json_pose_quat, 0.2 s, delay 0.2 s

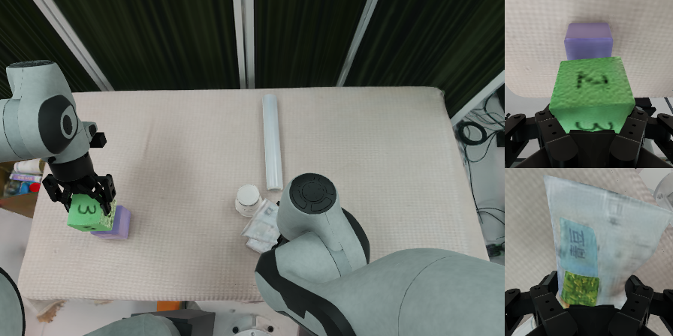R 274 -55 81, -1 0 -100, -82 57 1, 73. L 281 405 159, -53 -4 -85, 8 -100 0, 64. Camera 119 19 871, 38 4 -92, 8 -100 -1
{"right": {"position": [0.274, -0.055, 0.081], "rotation": [0.005, 0.463, -0.887, 0.000], "gripper": 0.073}, "left": {"position": [0.281, 0.405, 0.159], "rotation": [0.012, 0.960, 0.037, -0.276], "gripper": 0.064}}

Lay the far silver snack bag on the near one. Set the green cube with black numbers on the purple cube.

{"right": {"position": [0.272, -0.053, 0.069], "rotation": [0.000, 0.451, -0.892, 0.000]}, "left": {"position": [0.283, 0.408, 0.148], "rotation": [0.011, 0.960, 0.040, -0.276], "gripper": 0.024}}
